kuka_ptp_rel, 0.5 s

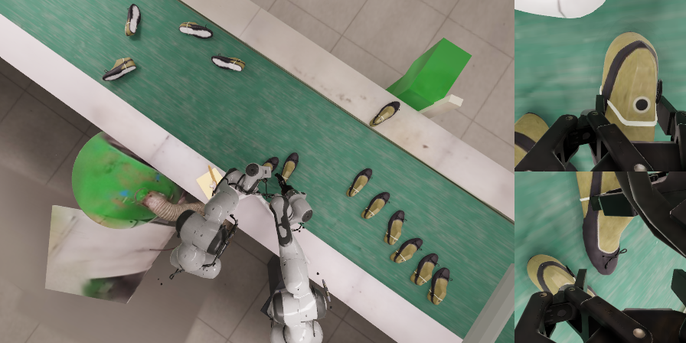R joints 41 36 -2 -100 71 161 1, 594 187 174, 25 60 -76, 35 67 65, 89. L joints 16 28 -15 -127 0 157 10, 555 296 57, 4 -11 -99, 15 98 -11, 56. Camera 496 260 1511, 5 4 -100, 57 -82 -1

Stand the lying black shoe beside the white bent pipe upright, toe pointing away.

R: PTP_REL {A1 -0.13, A2 -0.11, A3 0.18, A4 -0.12, A5 -0.16, A6 0.10, A7 0.12}
R: GRIP(88.4)
L: PTP_REL {A1 -2.77, A2 0.07, A3 2.13, A4 0.18, A5 2.07, A6 -0.05, A7 -2.70}
L: GRIP(16.8)
